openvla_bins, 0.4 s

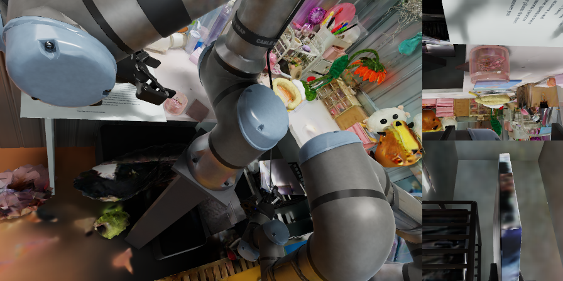R 274 212 990, 48 -54 69, 46 -52 -72, 16. L -105 -141 528, 52 3 85, -44 -85 29, 88. Camera 833, 47 -53 -71

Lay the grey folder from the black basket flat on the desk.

128 128 128 128 129 128 0 128 128 128 128 128 128 255
